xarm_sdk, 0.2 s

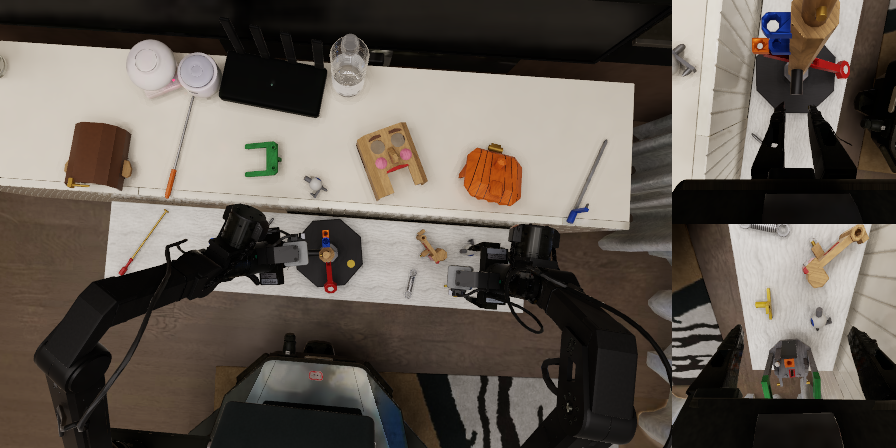R 347 -313 12, -1 26 -97, 100 0 -1, 92. L 359 51 30, 11 -57 -81, -99 -17 -1, 22. Camera 384 -34 870, 5 1 -100, 8 -100 -1
right.set_servo_cartesian([346.6, -312.9, 11.6, -179.3, -15.2, 89.9])
right.set_gripper_position(805)
left.set_servo_cartesian([359.4, 50.9, 29.9, -179.2, -35.6, -80.8])
left.set_gripper_position(194)

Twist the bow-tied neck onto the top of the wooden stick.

right.set_servo_cartesian([351.1, -348.7, 17.5, -179.2, -15.9, 91.6])
right.set_gripper_position(816)
left.set_servo_cartesian([359.5, 50.8, 30.1, -179.1, -35.6, -80.8])
left.set_gripper_position(193)
